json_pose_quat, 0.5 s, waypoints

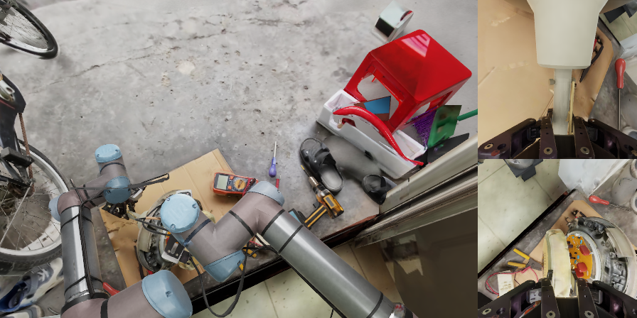R 484 152 287, 6 8 -100, 59 80 10, 33. L 670 393 68, -37 15 -92, -66 65 38, 29. Camera 302 50 1138, 41 -11 -91, -26 -97 0
{"right": {"position": [0.484, 0.152, 0.287], "rotation": [0.016, 0.314, 0.948, 0.046], "gripper": 0.033}, "left": {"position": [0.670, 0.393, 0.068], "rotation": [0.143, 0.394, -0.896, -0.148], "gripper": 0.029}}

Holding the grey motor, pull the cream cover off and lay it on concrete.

{"right": {"position": [0.489, 0.149, 0.286], "gripper": 0.000}, "left": {"position": [0.669, 0.393, 0.068], "rotation": [0.142, 0.395, -0.896, -0.146], "gripper": 0.057}}
